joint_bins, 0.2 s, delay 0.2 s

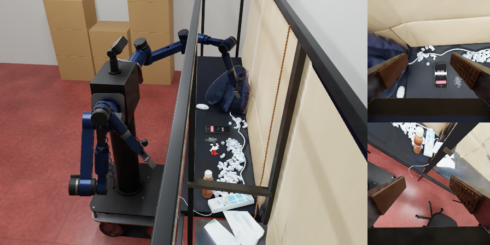R joints 87 -68 -147 87 141 -22, 237 -507 311, 55 0 -84, 47 -82 31, 75. L joints -15 54 -56 86 -79 144, 649 270 248, 36 5 -93, -2 -100 -5, 75. Camera 491 -1559 1264, -9 82 -56, 99 10 0

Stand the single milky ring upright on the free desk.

128 128 128 128 128 128 255 138 153 142 126 134 124 254
